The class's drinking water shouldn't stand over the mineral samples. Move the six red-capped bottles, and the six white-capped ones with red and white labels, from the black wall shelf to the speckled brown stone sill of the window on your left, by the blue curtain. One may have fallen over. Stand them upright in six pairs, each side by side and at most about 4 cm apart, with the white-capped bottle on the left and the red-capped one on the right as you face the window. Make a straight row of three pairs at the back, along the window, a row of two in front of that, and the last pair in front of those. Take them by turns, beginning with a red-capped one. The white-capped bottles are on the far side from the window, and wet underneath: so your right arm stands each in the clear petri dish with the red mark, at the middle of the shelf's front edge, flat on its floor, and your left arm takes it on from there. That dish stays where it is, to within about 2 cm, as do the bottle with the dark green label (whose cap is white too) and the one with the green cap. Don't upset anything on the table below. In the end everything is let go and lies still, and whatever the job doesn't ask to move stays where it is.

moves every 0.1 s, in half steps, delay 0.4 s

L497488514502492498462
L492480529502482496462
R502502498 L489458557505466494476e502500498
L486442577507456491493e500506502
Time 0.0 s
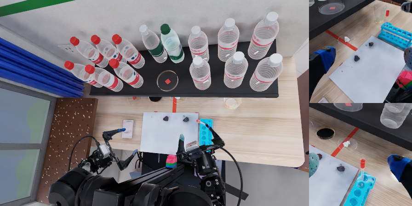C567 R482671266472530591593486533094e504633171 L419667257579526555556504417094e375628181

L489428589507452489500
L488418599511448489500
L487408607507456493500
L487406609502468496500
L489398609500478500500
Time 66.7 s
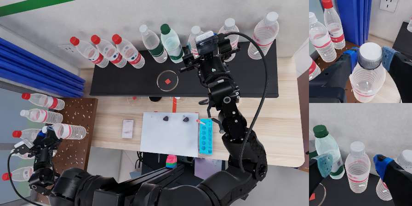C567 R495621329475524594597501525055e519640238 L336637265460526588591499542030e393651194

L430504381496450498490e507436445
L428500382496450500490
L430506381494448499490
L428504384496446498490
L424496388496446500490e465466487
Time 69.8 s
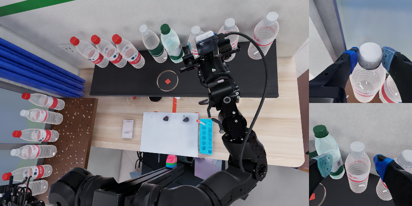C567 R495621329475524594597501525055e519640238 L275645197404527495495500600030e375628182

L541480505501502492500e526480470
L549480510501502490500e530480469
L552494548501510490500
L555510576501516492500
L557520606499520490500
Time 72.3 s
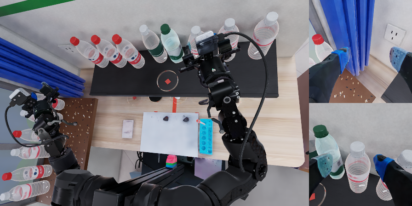C567 R495621329475524594597501525055e519640238 L340621308445522580583501556055e367643225

L580510594494538495500
L562514571494524495500
L549518552492516495500
L532516527492510497500
L521516510494506497500
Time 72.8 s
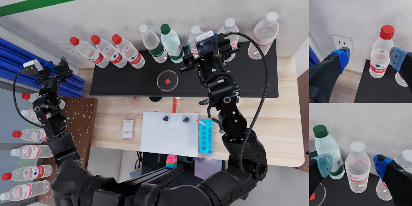C567 R495621329475524594597501525055e519640238 L361619334486523596599502513055e367638240

L516516503494504499500
L516518503492504499500
L516518503492504497500
L516516503494504497500
L512510501
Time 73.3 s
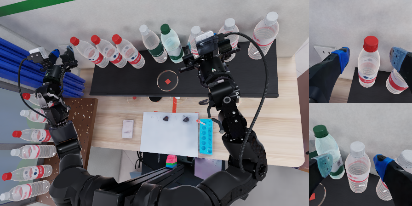C567 R495621329475524594597501525055e519640238 L367618343494523597600501505055e370636248

L508508501
L506504499
L502502500
hold
hold
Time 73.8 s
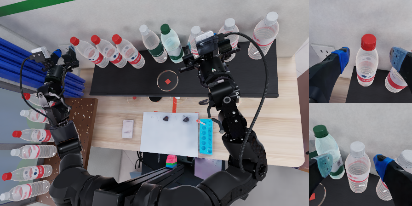C567 R495621329475524594597501525055e519640238 L368620343496525597600501504055e370636248

L501510516
L501520532
L500532552
L497536564
L499530556498500500493
L498522542498500500493
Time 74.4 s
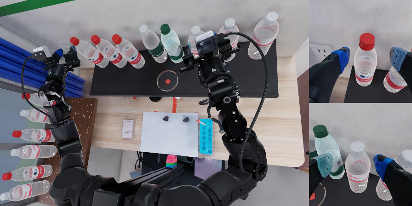C567 R495621329475524594597501525055e519640238 L369622345496525597600500504055e371636250

L494508523500500500460
L497504506498500500460
L498500500498498502464
L500498500500500502470
L500486500504500502470
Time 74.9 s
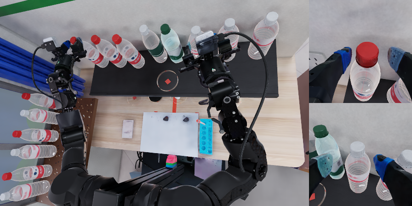C567 R495621329475524594597501525055e519640238 L369628358497526597600500503043e377633258

L498472500508500501470
L500458500508500501490
L500444500508500501490
L498440502508500501490
L498436504512500501490
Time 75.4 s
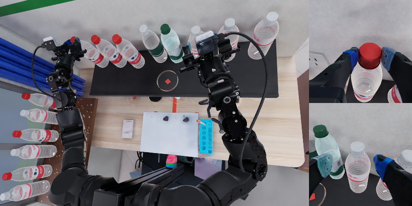C567 R495621329475524594597501525055e519640238 L369628358496526596600500504031e377632258

L498448502508500499490
L496462500504498500490
L496466502506498501490
L496464504510500501490
L496464502512500499490
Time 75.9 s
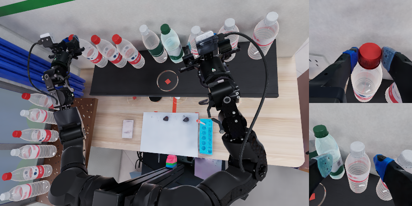C567 R495621329475524594597501525055e519640238 L370624358497529596600500503031e377630260

L496464502512498499490
L496464502512500501490
L496470502510500499490
L496480500506500499490
L496490500
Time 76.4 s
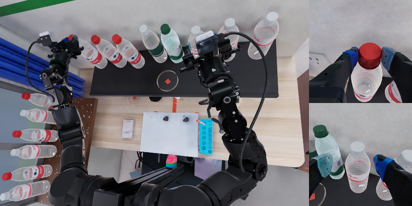C567 R495621329475524594597501525055e519640238 L370624358497532595600500503031e377629260

L498494500
hold
hold
hold
R499512512 L487500487500496500490
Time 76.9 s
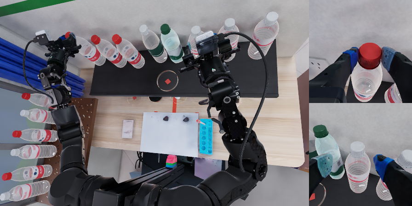C567 R495621329475524594597501525055e519640238 L370620358497528596600500503031e377629260

R496522524 L476500472500494500490
R490538545 L453506446498490500490
R487540557 L438512429496488500490
R486532551500500500493 L422510412498484500490
R489518539500500500493 L416506403500482500490
R492504523500498500460 L413506397498482500490
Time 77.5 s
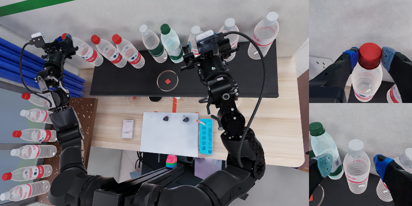C567 R495625332476525594597502525055e518641239 L366619354495526596600500505031e375630257

R497498508500498500460 L411508397496480500490
R498496502502500500465 L411510397496478500490
R500496502502500500471 L411514397496478500490
R498474500506500501471 L415532399496480500490
R500454500508500501471 L418550403498480500490
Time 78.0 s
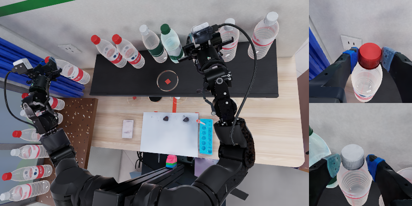C567 R493631341476525594597502525033e513641244 L346619332482526595598499519031e365635239

R496430496508498501490 L420568404496480498490
R494400495514498503490 L420570404496478498490
R474398478516490505490 L422558410498476498490
R463414461516486503490 L424552412496476498490
R437450443510478501490 L444544432496482500490
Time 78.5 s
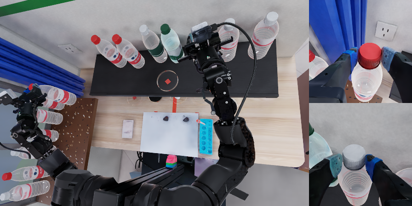C567 R492630341475528593597501525030e513640245 L325625307465526590593500536031e365641223

R422468434508472501490 L460538449498486498490
R407480440506468501490 L484538473498494498490
R399482450508468501490 L493538485
R399494462510470503490 L498526494
R401504470510472505490 L500516496
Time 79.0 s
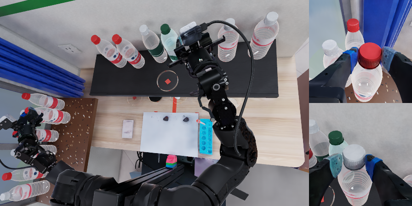C567 R482620332464528589593502537030e514639246 L308636287449526582585500553031e371646214

R426500480508480505490 L502508498
R447488486508486505490 L502506498
R471474494510494505490 L502506498
R486470497511496507490 L502506498
R494468501511498507490 L500504498
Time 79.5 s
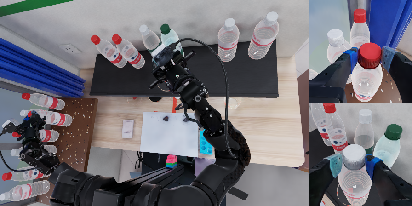C567 R460626322444531577581502558030e510643245 L306641285447526581584499555031e373648213

R496468500512500505490 L500502500
R496468500512500505490
R496468500511498507490
R498478500506498505490
R498486500
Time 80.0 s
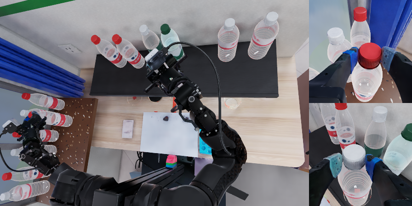C567 R455627321441531574579502562030e509643245 L306641285447527581584500554031e372648213

R498490500
R498490500
R500494502
hold
hold
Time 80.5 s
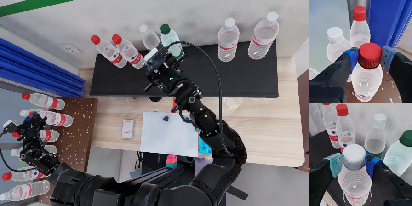C567 R455624321440527575578502562030e508643245 L307642285448527581584500554031e372648212

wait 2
R500518500 L500512500
R498534500 L500522500
R498546498 L500524498500500500526
R500552498 L502522496498500498526
R500532498498500498527 L507500487498500498521
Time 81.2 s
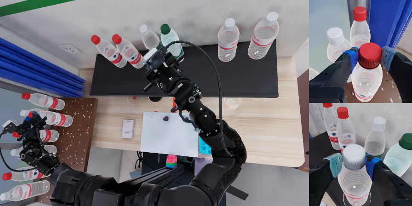C567 R455623321440525576578501562030e508644245 L306642285448527581584500554031e372648212

R502518498498500498527 L514496477492500495505
R507498489498500498522 L526482472492502495500
R514506481489500493500 L536480471492504495500
R528492476489502493500 L561488491492512495500
R538484477489506493500 L585502509492520495500
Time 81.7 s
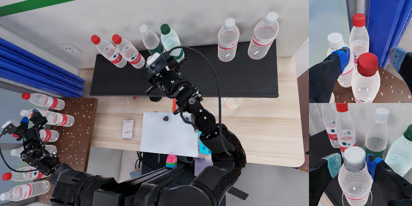C567 R454627321439522576578501562043e508646242 L307638285448521583585500553055e373648212

R559498489491514493500 L610504523492530495500
R574516502491518493500 L625504530490536495500e510500475
R603532511487528493500 L629504533490540497500e502496478
R622540514486536495500 L629508531488540497500
R632542515486540495500 L629508531490542497500
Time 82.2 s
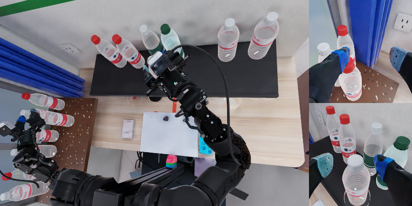C567 R459618317440519577579501561056e512644242 L322627284459520589591500542055e374648209

R632542515486540495500 L631506533490546499500
R636544517486542497500 L631508533490548499500
R636546517484544499500 L631506533492548499500
R622546514484538499500 L629508531492546499500
R607544513486532497500 L629510529492546501500
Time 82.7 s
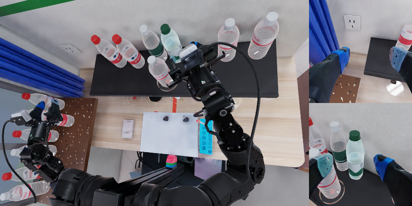C567 R485616320461518591592500539056e519642235 L356623294495522597600501505055e374647207

R581544509484524497500 L631512527494546501500
R560544503484518499500 L633514525494544501500
R532540499486510499500 L632516523492538501500e469462561
R516536497486506499500 L630516521492534503500e478462574
R506538498486502499500 L630518519492532505500
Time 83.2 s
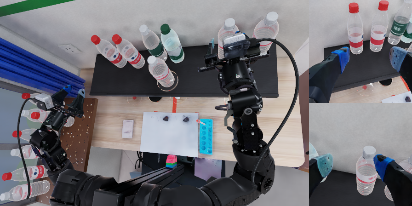C567 R514617324491518598600501509056e522641231 L390621302537524590592501462055e367643215

R506536498486502499500 L630516521494528502500
R506536498486502499500 L622512522496522502500
R504538496486502499500 L618512518496518502500
R504528498490502499500 L585510513496512502500
R504518498492500499500 L561512509494510502500
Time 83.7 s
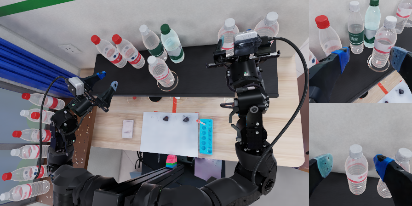C567 R519617325496518598600502504056e523641231 L424621307564524572575501433055e363636233

R502510498 L529512508494504502500
L512514503
L504516502496498504500
L504514502496498504500
L506516499494500504500
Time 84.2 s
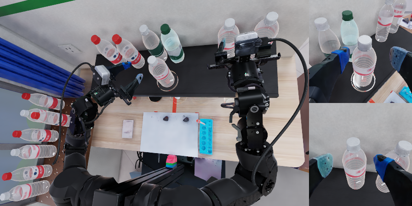C567 R520621324497523597600501502056e523641230 L446620311573523564566501425055e374639249

L506516499494502504500
L502510502
L500504502
hold
hold
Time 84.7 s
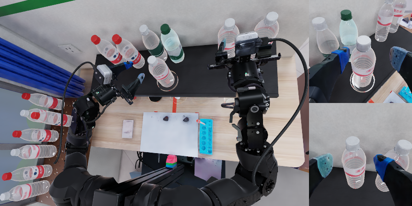C567 R520621324497524597600501502056e523640230 L446621311573524564566500425055e375639250

hold
hold
L511512511
L520522524
L535534537
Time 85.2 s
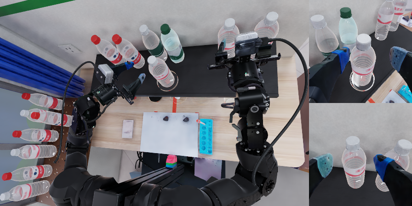C567 R520621324497524597600501502056e523640230 L446622311573526564566500425055e376640250

L544538548
L542530541498500498493
L531518530498500498493
L515506517500500500460
L504502506500500500460
L500498502500498500464
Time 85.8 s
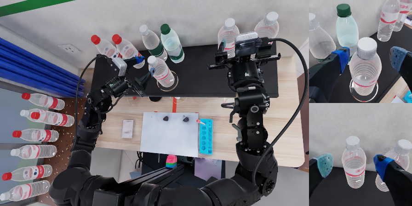C567 R520621324497524597600501502056e523640230 L454629319573527563566500425054e382642254

L500498498500500498471
L502484498504500496471
L500472500505500494471
L502458498505500494490
L500442500505500492490
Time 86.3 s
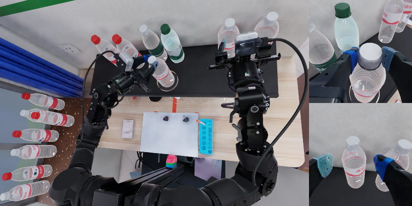C567 R520621324497524597600501502056e523640230 L457631322572527564566500425030e386642256

L502436500507500491490
L502436502509500493490
L502452502506500496490
L502464502504500496490
L502468502506500496490
L502468502507500493490
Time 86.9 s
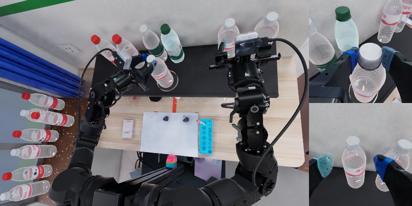C567 R520621324497524597600501502056e523640230 L457627322572529563566500425030e386640258

L502468502507500491490
L502470502507500491490
L502470502507500491490
L500474502505500494490
L500482502
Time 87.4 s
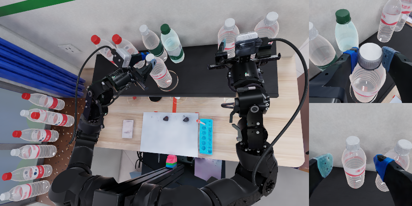C567 R520621324497524597600501502056e523640230 L457626321571532562566500425030e386639259

L500490500
L500496500
hold
hold
hold
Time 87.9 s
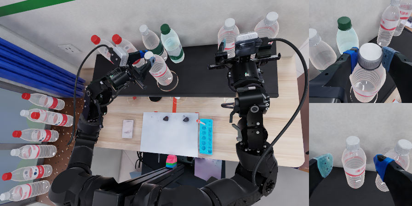C567 R520621324497524597600501502056e523640230 L457623322572528563566500425030e386638260

L482500496500498500490
L465500491500496500490
L430504484500490502490
L404512478498488502490
L381512472498484502490
L373510468498482504490
L369508465498478504490
